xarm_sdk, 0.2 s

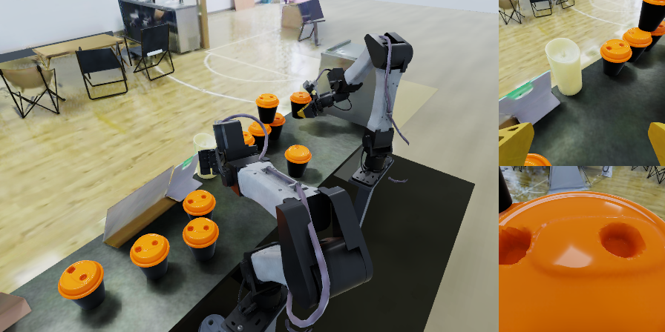R 366 -409 90, 75 48 -45, 52 -85 -4, 71. L 266 140 193, 69 -56 -46, -63 -78 0, 93. Camera -196 606 663, 51 -61 -61, -77 -64 0
right.set_servo_cartesian([365.9, -409.1, 89.9, -175.2, -63.5, 27.2])
right.set_gripper_position(645)
left.set_servo_cartesian([266.3, 140.3, 192.9, 179.6, -62.9, -38.8])
left.set_gripper_position(842)

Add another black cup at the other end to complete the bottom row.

right.set_servo_cartesian([384.1, -395.9, 74.7, -178.4, -63.6, 35.6])
right.set_gripper_position(622)
left.set_servo_cartesian([253.9, 185.5, 194.0, 179.8, -63.1, -42.9])
left.set_gripper_position(850)
